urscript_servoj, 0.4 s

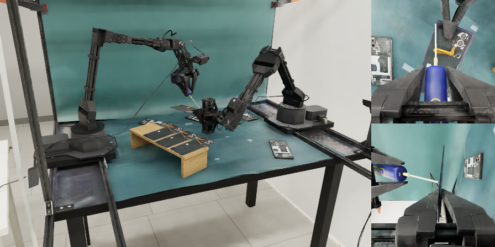R joints 20 41 6 96 -94 47, 47 4 122, 97 25 0, 0 -2 -100, 2. L joints 18 14 -5 -14 74 77, 98 24 193, -18 -18 -97, -57 82 -4, 27. Camera -1128 477 553, 88 -31 -36, -33 -94 1
servoj([0.3419, 0.7240, 0.1093, 1.6674, -1.6335, 0.8187]) # right
rq_move(248) # right
servoj([0.3126, 0.2528, -0.0814, -0.2414, 1.2975, 1.3401]) # left
rq_move(143) # left

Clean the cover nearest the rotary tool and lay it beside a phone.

rq_move(255) # right
servoj([0.3084, 0.2523, -0.0785, -0.2445, 1.3019, 1.3392]) # left
rq_move(255) # left
